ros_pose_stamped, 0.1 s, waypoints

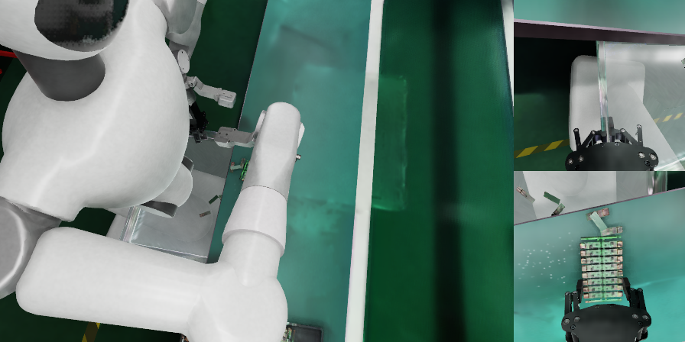R 244 123 33, -5 0 -100, 2 100 0, 64. L 3 218 -65, 33 -26 -91, 13 -94 31, 3. Camera 308 -167 842, -11 33 -94, 95 32 0
right_pose: {position: {x: 0.2440, y: 0.1232, z: 0.0334}, orientation: {x: -0.009, y: -1.000, z: 0.000, w: 0.027}}
right_gripper: {position: 0.0642}
left_pose: {position: {x: 0.0029, y: 0.2185, z: -0.0647}, orientation: {x: 0.973, y: 0.092, z: 0.154, w: 0.146}}
left_gripper: {position: 0.0028}

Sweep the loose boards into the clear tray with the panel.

right_pose: {position: {x: 0.1876, y: 0.1286, z: 0.0309}, orientation: {x: 0.040, y: -0.999, z: 0.004, w: 0.033}}
right_gripper: {position: 0.0237}
left_pose: {position: {x: 0.0029, y: 0.2194, z: -0.0650}, orientation: {x: 0.973, y: 0.089, z: 0.153, w: 0.148}}
left_gripper: {position: 0.0000}
